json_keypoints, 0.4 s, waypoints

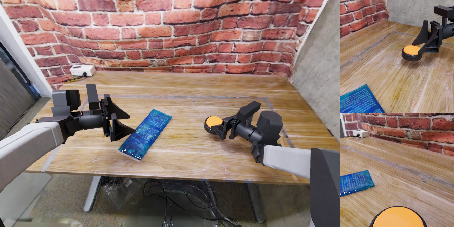R 484 -196 98, 76 61 -20, 62 -78 -2, 65. L 410 153 177, 42 -87 -24, -90 -44 4, 74. Camera 51 -4 616, 69 2 -73, 3 -100 0
{"right": {"points": [391.7, -269.8, 121.4, 457.0, -162.9, 98.7, 510.0, -229.5, 96.8]}, "left": {"points": [359.9, 257.7, 205.8, 368.4, 132.0, 178.2, 452.6, 173.7, 174.8]}}

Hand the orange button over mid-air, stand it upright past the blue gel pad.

{"right": {"points": [398.0, -289.5, 69.6, 489.5, -212.0, 47.5, 511.2, -250.1, 47.0]}, "left": {"points": [358.1, 260.1, 207.2, 370.3, 135.2, 177.9, 453.4, 179.1, 176.2]}}
